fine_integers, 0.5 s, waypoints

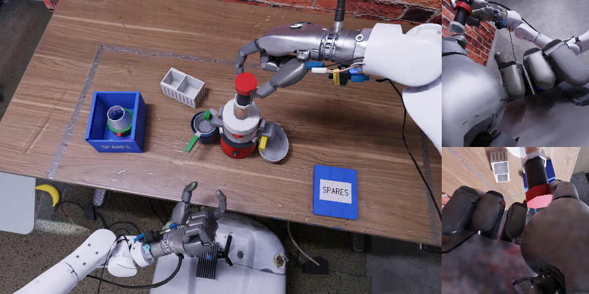R 524 -1 302, -29 40 -87, -82 -57 1, 39, tips -53 -139 232, -52 -188 234, -20 -138 138, 3 -141 131, 16 -149 122. L 334 62 139, 59 -2 80, -21 -97 13, 47, tips -74 143 214, -73 199 215, -36 150 119, -14 155 117, 2 161 108. Camera 187 0 810, 36 6 -93, 17 -99 0
52381,-98,30192,-25104,13095,6774,3874,-5324,-13928,23176,-5167,-18809,23350,-2026,-13794,13779,291,-14111,13110,1630,-14886,12224,33385,6175,13851,9099,900,27528,4681,-7435,14313,21377,-7271,19897,21466,-3643,15005,11869,-1432,15540,11689,205,16063,10840

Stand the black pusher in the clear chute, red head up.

52416,-104,28836,-25104,13096,6776,0,-5323,-13926,23177,-5158,-18792,23347,-2026,-13794,13778,296,-14104,13122,1629,-14887,12224,33363,6167,13833,9095,887,27521,4901,-7436,14315,21376,-7241,19830,21459,-3643,15005,11869,-1433,15540,11689,206,16059,10845
